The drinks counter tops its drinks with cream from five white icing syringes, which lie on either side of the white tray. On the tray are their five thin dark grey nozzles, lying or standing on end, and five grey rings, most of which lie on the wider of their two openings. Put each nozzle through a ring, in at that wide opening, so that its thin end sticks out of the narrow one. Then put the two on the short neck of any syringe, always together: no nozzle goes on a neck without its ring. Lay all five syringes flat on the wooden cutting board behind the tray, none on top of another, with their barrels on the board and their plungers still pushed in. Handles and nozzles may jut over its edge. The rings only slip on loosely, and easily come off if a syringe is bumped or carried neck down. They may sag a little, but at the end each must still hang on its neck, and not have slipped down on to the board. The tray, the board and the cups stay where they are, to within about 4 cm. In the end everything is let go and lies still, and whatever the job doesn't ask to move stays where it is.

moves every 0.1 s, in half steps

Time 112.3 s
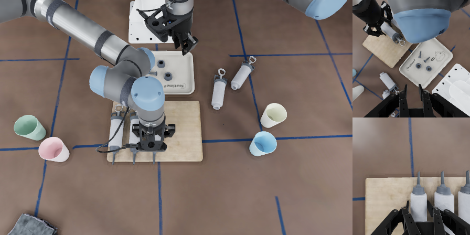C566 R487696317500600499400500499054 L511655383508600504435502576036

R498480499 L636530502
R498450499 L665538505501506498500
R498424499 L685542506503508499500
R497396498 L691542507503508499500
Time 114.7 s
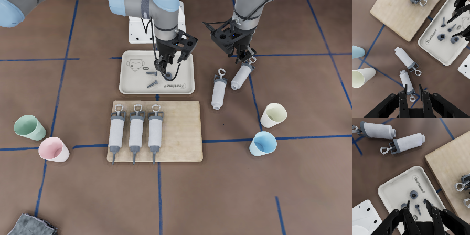C566 R497684386500600500453500412052 L559666385510599506440502580036

R510526515
R505514508
R504508505
R502504504
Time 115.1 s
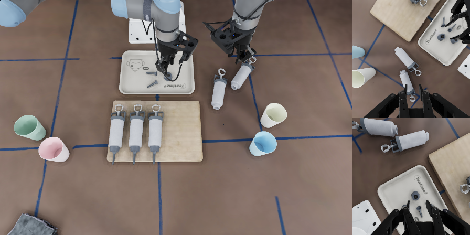C566 R497687387500600500454499411052 L559666385510599506440502580036

hold
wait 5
R500506500
R500514500
R502538501
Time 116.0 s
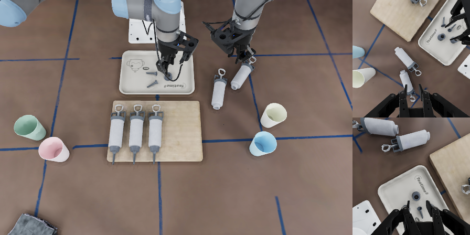C566 R498687387500600500454500411052 L559666385510599506440502580036

R502560501
R500572500
R498578499
R496568500
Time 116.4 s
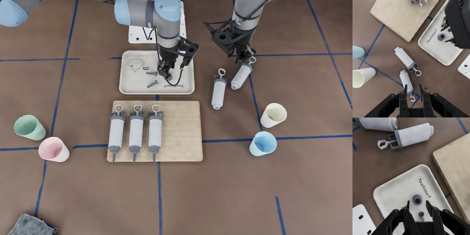C566 R498695387500600500455500411052 L559666385510599506440502580036

R496558500
R496540500
R496526500
R496516500
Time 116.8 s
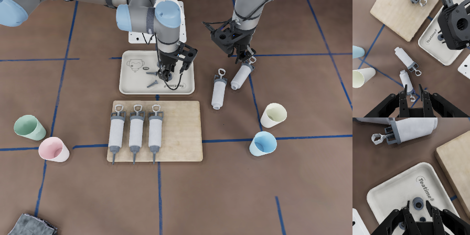C566 R498700387500600500455500411052 L559666385510599506440502580036

R496510500
R496506500
R496502500
hold
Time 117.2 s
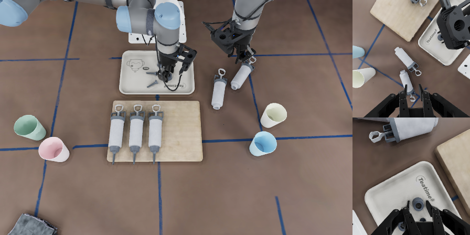C566 R498701387500600500454500411052 L559666385510599506440502580036

hold
hold
R502496501
R503496499
R503496499
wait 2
R503498499500500500460
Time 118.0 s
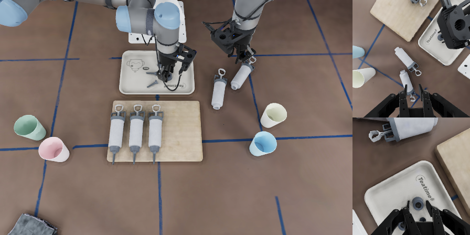C566 R497701387500600500454499411052 L559666385510599506440502580036

R503498499500500500460
R503498499500500500460
hold
R500500500500500500460
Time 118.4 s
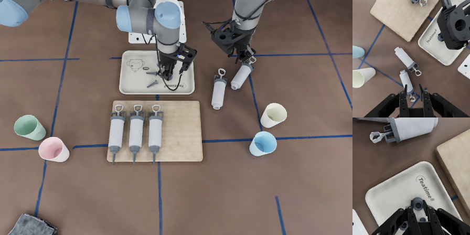C566 R498701387500600500454500411033 L559666385510599506440502580036

R498500499500500500468
R498490499500500500468
R498480499500500500468
R498448499
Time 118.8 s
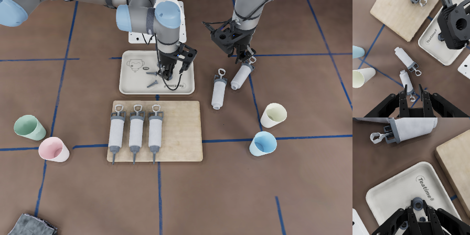C566 R498700387500600500454500411033 L559666385510599506440502580036

R497420501
R488394497
R477376496500504500490
R442372484500510500490
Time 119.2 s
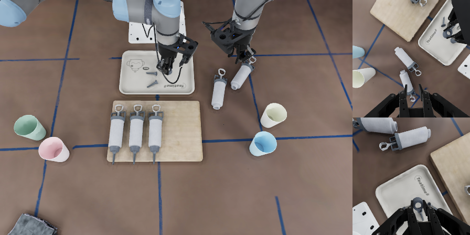C566 R497688387500600500454500411033 L559666385510599506440502580036

R406374474500516500490
R370372464500522500490 L489502498
R347370460500526500490 L479504499500502500500
R331368455500528500490 L446508496
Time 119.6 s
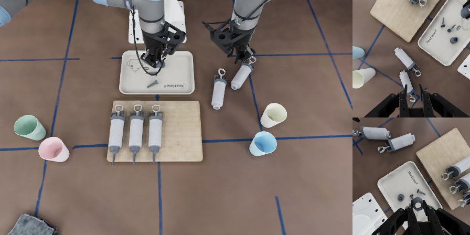C566 R484672383500600500447500415033 L558666385510599505440502580036

R325366453500530500490 L417514495501504498500
R321364453500530500490 L374522492503506499500
R319364452500530500490 L337528491504508498500
R319364452500530500490 L308532490504510498500
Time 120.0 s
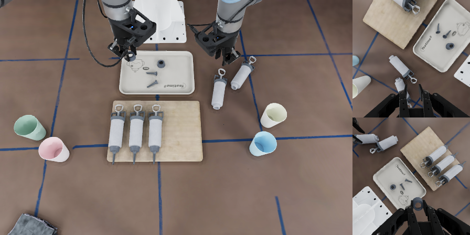C566 R463656377500600500437500422033 L544668383511599506442501581036

R319364452500530500490 L290534488504510498500
R322366454500530500490 L278536488504510498500
R324368455500530500490 L274536488504510498500
R344380460500526500490 L274538488504510498500
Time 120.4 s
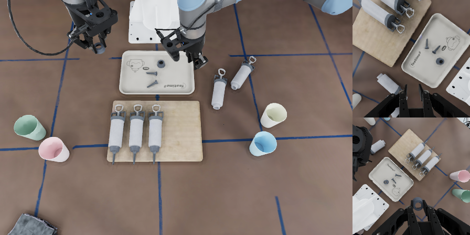C566 R441640370500600500428500431033 L519673382512599507446501584036

R360394465500524500490 L276538489504510498500
R392418475500518500490 L307550492501510498500
R418440481500514500490 L338562494501508498500
R448462490500508500490 L388562496501506498500
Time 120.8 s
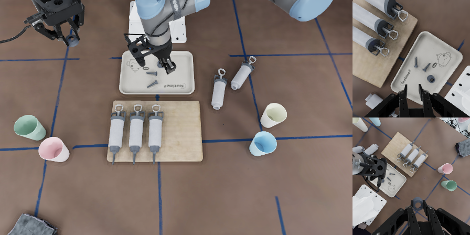C566 R427629367500600500422500437033 L495679380513599507449500586036

R469478493 L428560499
R483488497 L458542500
R491496499 L478528501
R495498501 L488516500
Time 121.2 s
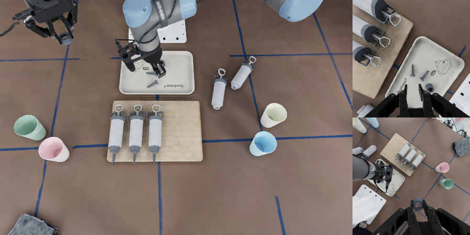C566 R425627366500600500421500438033 L489685380514599508450500587036

R497500501 L493508500
L495504501
hold
hold
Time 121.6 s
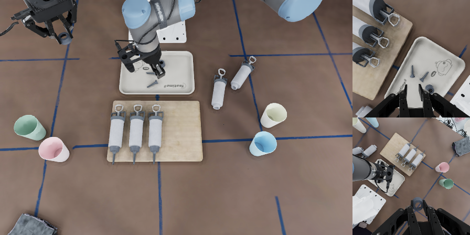C566 R425627366500600500421500438033 L488686380514599508450500587036

hold
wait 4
L503508499
L503516499
L501540498499498502500
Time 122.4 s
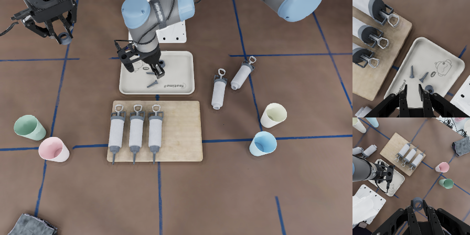C566 R424627366500600500421500438033 L487686380514599508450500587036

L503562499
L503574499
L504578500
L504568500
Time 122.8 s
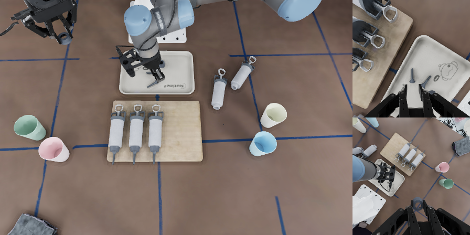C566 R424627366500600500421500438033 L487694380513599507449500586036

L504558500
L504540500
L504526500
L504516500
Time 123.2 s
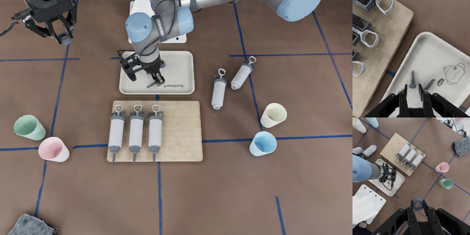C566 R425627366500600500421500438033 L487699380513599507449500586036

L504510500
L503506502
hold
hold
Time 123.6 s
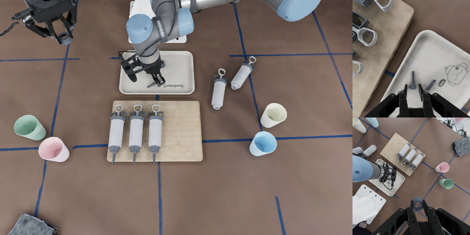C566 R425627366500600500421500438033 L488700380513599507449500586036

hold
hold
hold
L498494499500500500464
L498492499500500500464
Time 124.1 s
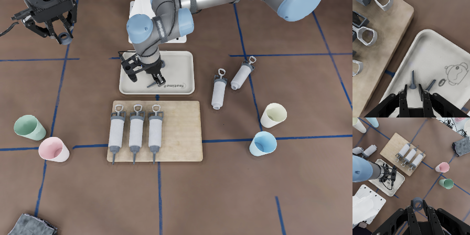C566 R425627366500600500421500438033 L488700380513599507449500586036

L498494499500500500464
L498496499
L498496499500500500480
L497496498500500500482
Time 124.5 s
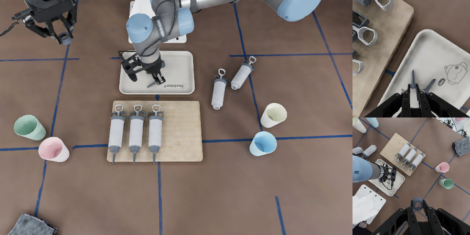C566 R425627366500600500421500438033 L488700381514599508449500586019

L497488498500500500482
L497480498500500500482
L497448498
L499418497
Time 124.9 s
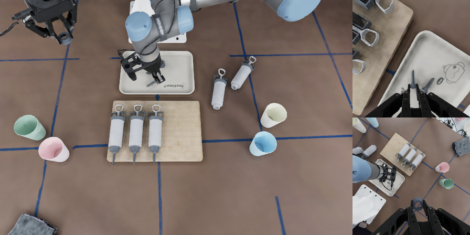C566 R425627366500600500421500438033 L488697381514599508449500586019

R508498502 L500382496495498509490
R519496504 L502356492488498516490
R546488509 L507350485469496540490
R572482513 L512356479452494560490
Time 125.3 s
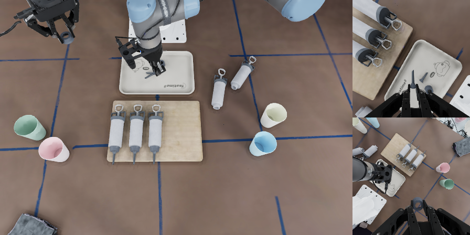C566 R427626367500600500421500438033 L488681380506600502449501586019

R611474517 L514362473437492581490
R643466523 L513366470429492595490
R674458529 L512366472425492606490
R697452534 L515364472422492612490
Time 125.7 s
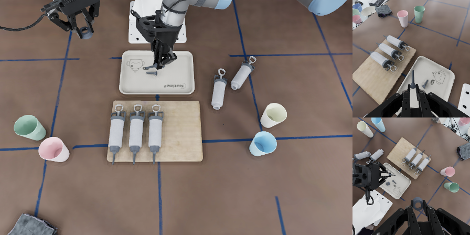C566 R443622369500600500421500438033 L488667376470592474445506583019

R710450535 L516362473423492613490
R717450535 L521362473424492615490
R713460523 L524364475427494615490
R705470511 L529370475427496615490
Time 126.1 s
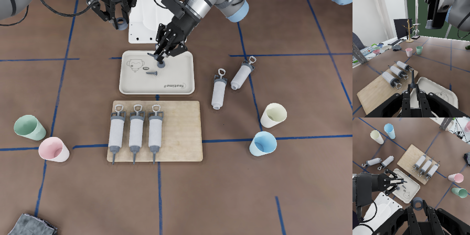C566 R468617372500600500421500438033 L488651372437559450441506581019

R682484495 L532382477432496606490
R659494483 L533390480438498600490
R622500480 L533412485449498581490
R591504480 L528432489459498564490
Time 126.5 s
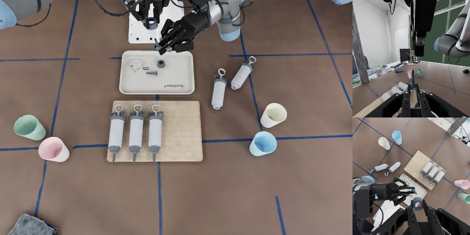C566 R488616371500600500421500438033 L491638370422517440439502579019

R558504486 L523456493474498543490
R535504493 L516476496485498526490
R518502497 L508490498492500514490
R510500499 L504498500496500507490
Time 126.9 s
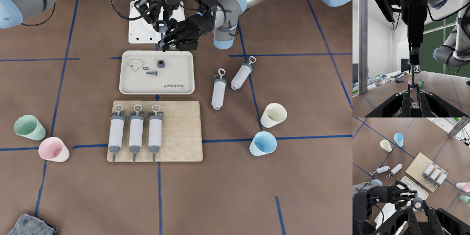C566 R493617370500600500421500438033 L493634369421501439439500579019

R505500499
hold
hold
hold
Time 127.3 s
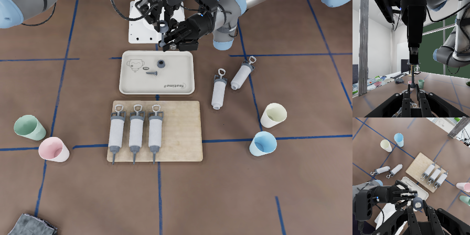C566 R494617370500600500421500438033 L493634369421499439439500579019

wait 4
R500506500
R501514498
R501530498
R499548497
R497560498
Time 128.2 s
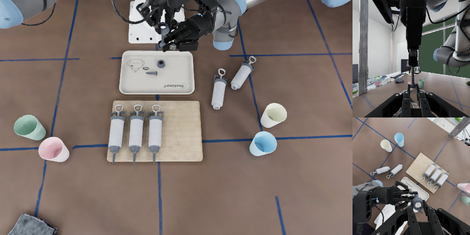C566 R494619369500600499421500438033 L493634369421500439439500579019

R498568499
R497566501
R497562501
R497552501
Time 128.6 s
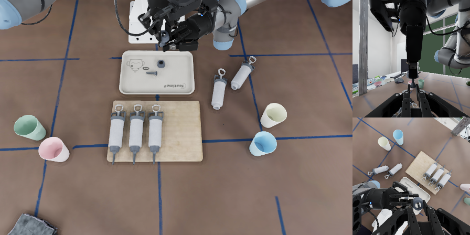C566 R494626369500600500421500438033 L493634369421500439439500579019

R497542501
R497530501
R497520501
R497514501
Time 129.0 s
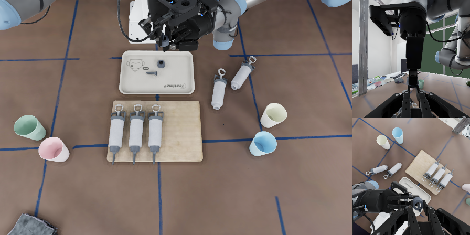C566 R494630370500600500421500438033 L493634369421500439439500579019

R496508500
R496506500
hold
hold
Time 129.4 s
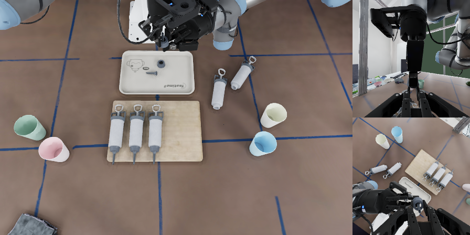C566 R494631370500600500421500438033 L493634369421500439439500579019

hold
hold
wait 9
R503498499500500500514
R503498499500500500510
